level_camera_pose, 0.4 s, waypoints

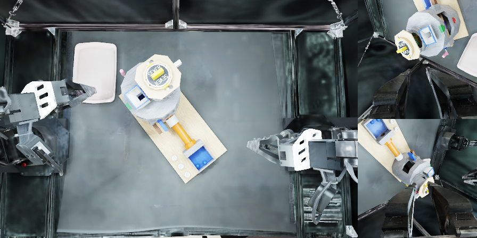R 170 494 -3, -68 73 0, -72 -67 -18, 18. L -184 492 105, 62 75 23, -76 64 -6, 24. Camera 846, 2 99 10, 100 -2 0
R543623249432573500428433482018 L454623276562575523424564494024

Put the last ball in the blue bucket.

R543623249431573500428433482018 L454623276564573524426567490025
